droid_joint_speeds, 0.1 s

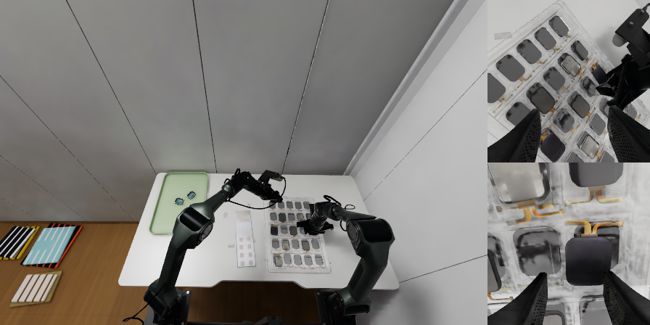R joints 5 112 -53 -3 39 12, 299 -283 28, -3 0 -100, -7 -100 0, 43. L joints -33 128 -107 -44 50 26, 392 -104 185, 7 -70 -71, -63 -58 52, 48. Camera -78 52 977, 65 0 -76, 1 -100 1

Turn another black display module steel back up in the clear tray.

[-0.03, 0.02, 0.00, 0.00, -0.02, -0.02, 0.57, 0.00, 0.00, 0.00, 0.00, 0.00, 0.00, 0.53]
